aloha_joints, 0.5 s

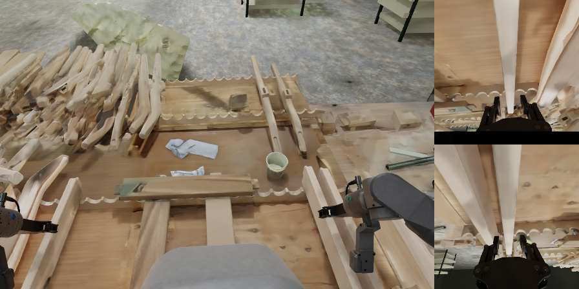R joints 102 80 -93 -120 -31 -45 65, 424 -307 129, 49 0 -87, -1 100 0, 41. L joints -36 105 31 -110 54 -60 -26, 405 448 133, 48 0 -88, -1 100 0, 41. Camera -45 20 790, 76 -3 -65, -4 -100 0
[-0.629, 1.828, 0.549, -1.917, 0.947, -1.040, -0.461, 0.56, 1.784, 1.392, -1.625, -2.101, -0.544, -0.787, 1.136, 0.56]

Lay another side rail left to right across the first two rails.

[-0.629, 1.828, 0.549, -1.917, 0.947, -1.040, -0.461, 0.55, 1.712, 1.403, -1.668, -2.118, -0.679, -0.728, 1.039, 0.00]
